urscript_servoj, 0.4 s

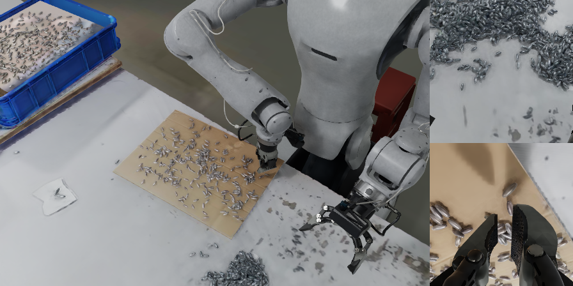R joints -1 -75 -44 -112 -56 -30 47, 195 -64 35, -2 0 -100, 49 87 0, 11. L joints 89 -85 -93 -125 79 -7 -64, 458 244 246, 79 -11 -60, -15 -99 -1, 121. Camera 937 313 1069, -52 -41 -75, -63 78 1
servoj([-0.0098, -1.3076, -0.7763, -1.9498, -0.9743, -0.5290, 0.8236]) # right
rq_move(232) # right
servoj([1.5542, -1.4782, -1.6222, -2.1896, 1.3771, -0.1266, -1.1188]) # left
rq_move(0) # left

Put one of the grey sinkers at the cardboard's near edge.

servoj([0.0190, -1.3394, -0.8075, -1.9258, -1.1082, -0.6221, 0.7056]) # right
rq_move(228) # right
